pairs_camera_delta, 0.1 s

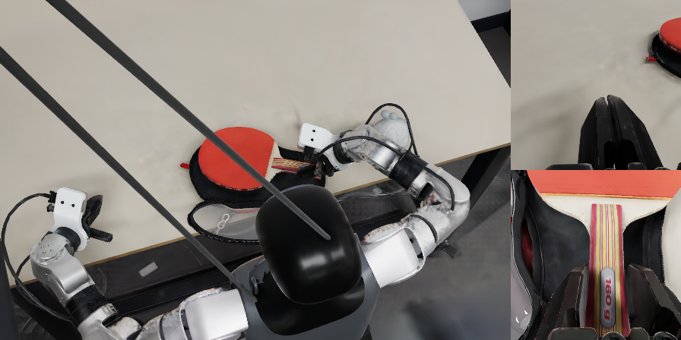R 94 -4 1291, -67 25 70, 20 -84 50, 29. L -293 55 1191, 28 -56 78, 95 26 -16, 0. Camera 1187, 0 -46 -89

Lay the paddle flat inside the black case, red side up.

R: position x=-11 y=+1 z=-7 rotation rx=+2.2 ry=-3.3 rz=-3.8 grip=-29 | L: position x=+0 y=+0 z=+0 rotation rx=+0.1 ry=+0.1 rz=+0.0
